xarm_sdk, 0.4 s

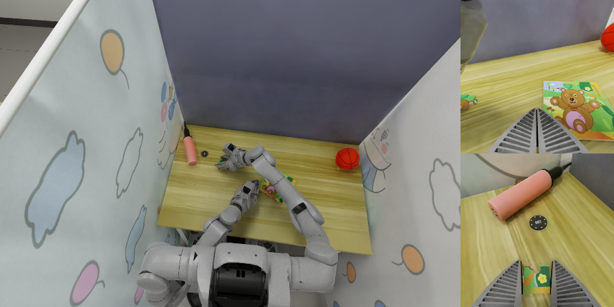R 559 110 21, 28 55 -79, 89 -46 -1, 46. L 444 -79 55, 75 -38 -54, -45 -89 0, 0. Camera -85 33 1292, 48 2 -88, 8 -100 2
right.set_servo_cartesian([559.2, 110.3, 21.2, -179.5, -37.9, 62.2])
right.set_gripper_position(327)
left.set_servo_cartesian([443.9, -79.1, 54.8, 180.0, -57.5, -26.8])
left.set_gripper_position(0)

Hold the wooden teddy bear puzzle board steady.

right.set_servo_cartesian([558.2, 108.5, 31.1, -179.5, -38.0, 62.0])
right.set_gripper_position(335)
left.set_servo_cartesian([443.8, -79.2, 54.9, 180.0, -57.5, -26.8])
